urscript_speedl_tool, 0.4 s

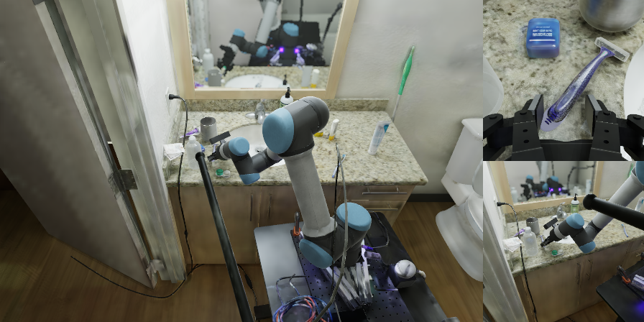R -120 992 1090, -42 71 57, 80 -1 60, 39. Camera 1015, 0 69 73, 100 -1 0

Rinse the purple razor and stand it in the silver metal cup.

speedl(in_tool([-0.010, 0.026, -0.008, 0.00, 0.00, 0.00]), a=5)
rq_move(139)
